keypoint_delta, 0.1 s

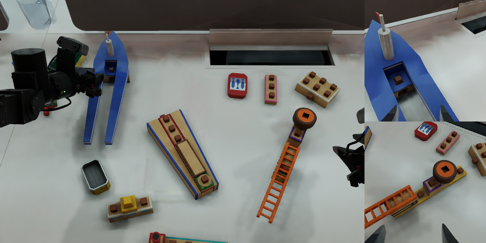R 308 530 317, -38 65 66, 86 -1 51, 50. L -210 612 569, 53 44 73, 84 -12 -54, 36. Camera 719, 0 82 57, 100 0 0

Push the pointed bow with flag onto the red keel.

R500500500496500498504500502 L476505528514482493528476498
